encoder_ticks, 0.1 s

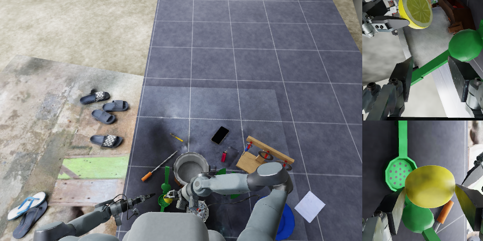R joints 5 59 -95 99 -33 7 -12, 262 69 152, -9 63 -77, 4 78 63, 57. L joints 55 -35 43 -66 78 -2 -62, 280 164 153, 40 -90 -15, 17 24 -96, 41. Camera 73 -28 1434, 49 3 -87, 4 -100 -1
2105,2720,969,3170,1669,2130,1909,57,2670,1650,2538,1293,2931,2021,1339,41

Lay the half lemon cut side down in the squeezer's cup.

2127,2767,944,3190,1593,2091,1852,17,2674,1691,2530,1208,2820,1903,1448,40
